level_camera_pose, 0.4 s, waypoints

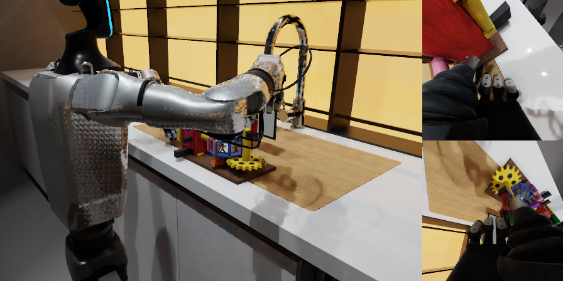R 99 225 789, -26 95 14, -33 5 -94, 14, tips -4 -81 140, -3 -111 141, 3 -82 91, 19 -84 92, 32 -91 85. L -69 346 1005, 61 40 -68, 9 82 56, 0, tips 1 95 132, 0 111 134, 6 89 85, 19 95 85, 32 100 78. Camera 378, 0 33 94, 100 0 0
R525556447474595514467505406014t500500500i500500500m500500500r500500500l500500500 L483587501561540432509582556000t500500500i500500500m500500500r500500500l500500500

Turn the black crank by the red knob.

R527557449474596513466503406000 L483587501561541432509582557000
